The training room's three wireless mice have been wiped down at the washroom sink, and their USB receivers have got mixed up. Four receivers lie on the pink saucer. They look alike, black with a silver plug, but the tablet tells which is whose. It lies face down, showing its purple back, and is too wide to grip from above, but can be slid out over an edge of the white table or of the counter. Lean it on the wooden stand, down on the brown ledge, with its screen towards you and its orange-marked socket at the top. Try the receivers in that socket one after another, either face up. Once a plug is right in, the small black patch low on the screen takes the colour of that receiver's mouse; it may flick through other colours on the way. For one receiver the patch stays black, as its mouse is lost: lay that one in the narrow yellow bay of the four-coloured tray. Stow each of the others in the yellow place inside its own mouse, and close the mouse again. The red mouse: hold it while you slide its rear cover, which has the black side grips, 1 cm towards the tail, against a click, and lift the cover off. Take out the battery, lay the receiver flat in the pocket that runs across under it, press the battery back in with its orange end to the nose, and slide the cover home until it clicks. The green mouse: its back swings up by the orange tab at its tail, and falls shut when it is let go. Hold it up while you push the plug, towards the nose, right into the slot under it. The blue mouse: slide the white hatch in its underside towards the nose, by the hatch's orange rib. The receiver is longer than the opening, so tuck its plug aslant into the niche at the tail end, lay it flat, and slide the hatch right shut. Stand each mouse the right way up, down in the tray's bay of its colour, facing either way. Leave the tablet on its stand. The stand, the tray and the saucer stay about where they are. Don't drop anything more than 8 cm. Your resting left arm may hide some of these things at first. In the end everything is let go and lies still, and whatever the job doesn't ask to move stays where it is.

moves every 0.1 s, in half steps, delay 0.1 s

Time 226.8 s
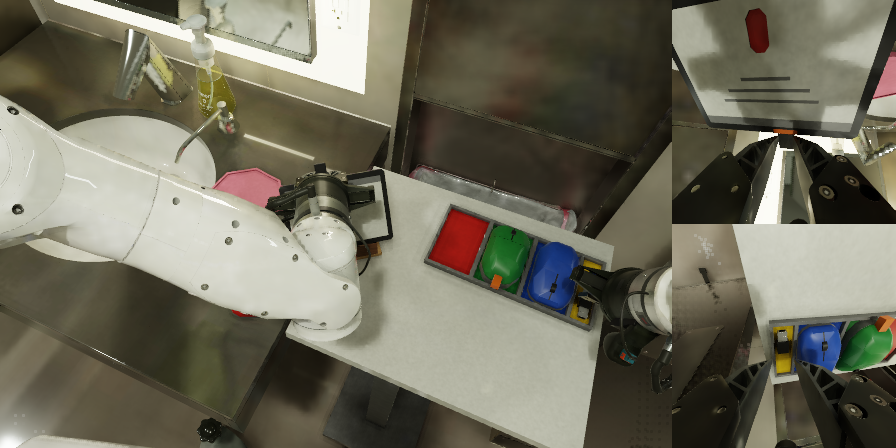C556 R593664328510589544411488545024e596564225 L492649376496547588401508492024e433565304

hold
hold
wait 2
L500486474
L498470448499500496500
L504474457
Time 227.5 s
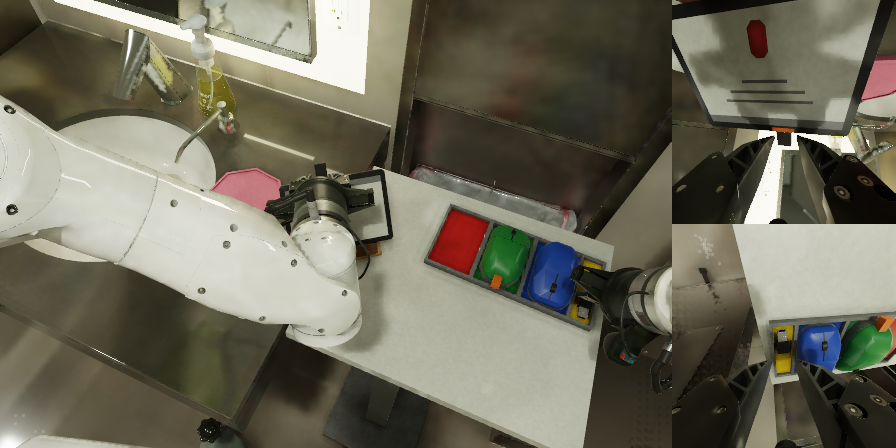C556 R593664328510589544411488545024e596564225 L491648373496547588401509491030e431564303

L484480474492506485505
L466480477486510472505
L458478478485510466508
L464482475485512466506
L462482477485512466508
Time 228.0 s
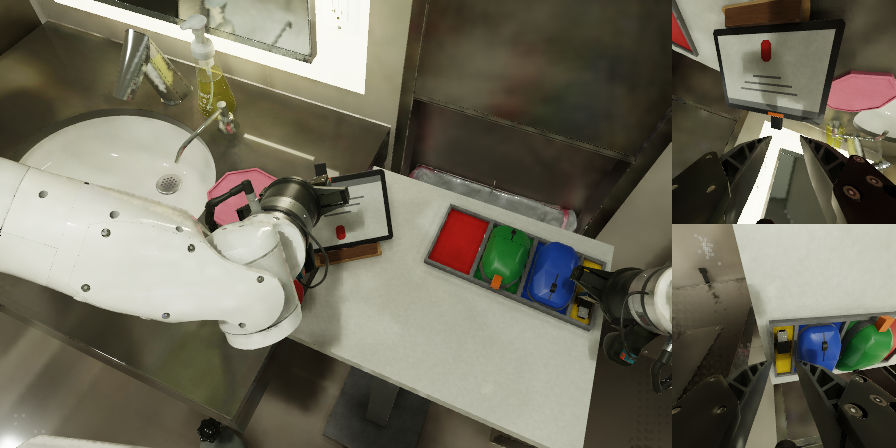C556 R593664328510589544411488545024e596564225 L485642367513554583404529496038e408563297

L463480479485512468506
L461480480483510468508
L459480480481510466505
R471490498494508511508 L461478483481510468508
R443478496489514522508 L461478485481508470506
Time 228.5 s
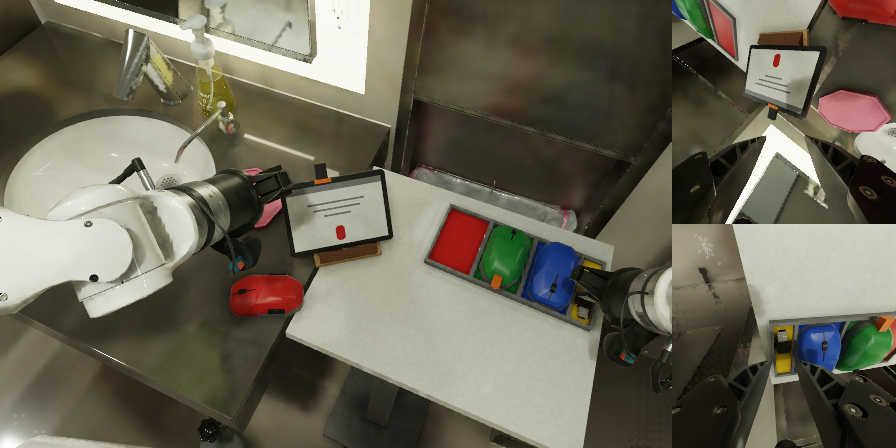C556 R592664327509590542412487546025e596563226 L475638361539559571417556499050e376574278

R458480502494508515505 L475484494489504481500
R457494498492510513510 L473484496489504483505
R439500495487516518509 L470482488485508478505
R447496500490512514505 L469482496487502482500
R450500501490512514510 L473484496486502484506
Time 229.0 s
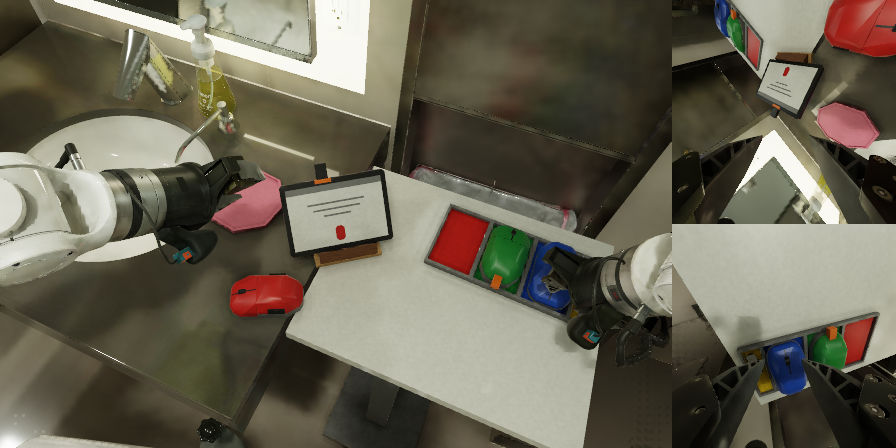C556 R577660327498594534421478557039e594559231 L467634358554559559429571495059e365585263

R437500501488516516510 L472484490483506480505
R446500502490512514505 L471484498487504482500
R446502502490512514509 L475488498485502482505
R436502503488516516509 L476490491479502481505
R440500505488512514505 L475494496482500485500
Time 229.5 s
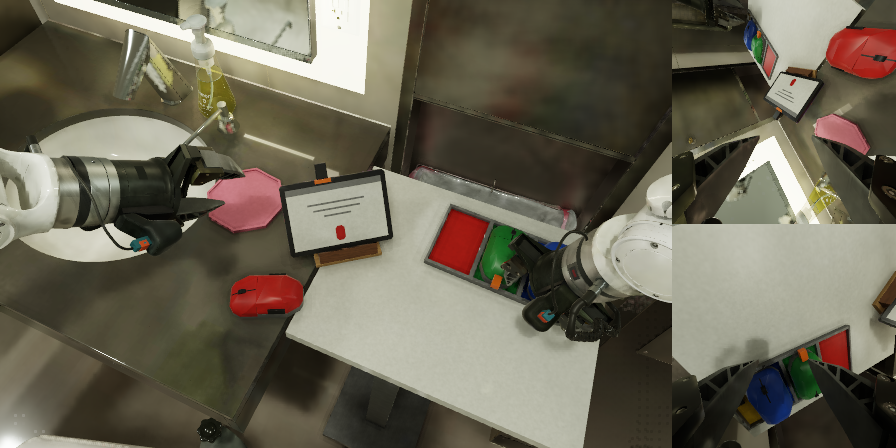C556 R562660327488596526433473569054e590556240 L462632354567558547441580485067e363590256

R442502505488512512510 L479498497482498487505
R436502507488516514510e489504538 L484504490478496485505
R440502505488514514505e493508533 L485508492480496489500
R438504505488514514510 L488514490480496489500
R432504506488516512509 L492518489476494489500
